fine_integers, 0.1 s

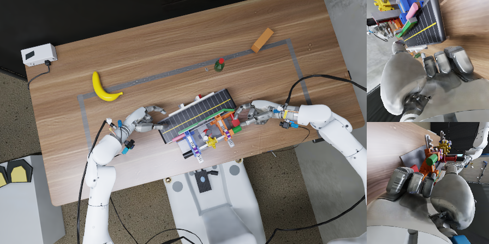R 445 -150 158, -38 90 -20, -62 -9 78, 38, tips -65 -141 231, -62 -188 230, -28 -145 132, -7 -147 129, 13 -153 122. L 530 137 158, -43 -75 -50, 78 -4 -62, 61, tips -73 133 219, -76 208 220, -33 152 123, -12 154 120, 8 159 113. Camera 404 98 1133, 10 -3 -99, -28 -96 0
44501,-14979,15802,-11635,20088,18809,3766,-6463,-14072,23064,-6192,-18754,23049,-2824,-14534,13191,-713,-14677,12903,1267,-15275,12191,52985,13721,15839,15775,20849,-14986,6057,-7348,13348,21923,-7580,20770,22042,-3261,15166,12272,-1170,15371,12040,825,15942,11321

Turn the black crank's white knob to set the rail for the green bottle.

44620,-13387,17923,-13909,19478,17670,4099,-6431,-14137,23053,-6192,-18753,23048,-2824,-14534,13190,-713,-14676,12904,1267,-15276,12191,52963,13711,15825,15769,20845,-14980,6249,-7336,13397,21921,-7568,20738,22045,-3266,15178,12255,-1170,15371,12039,825,15942,11320
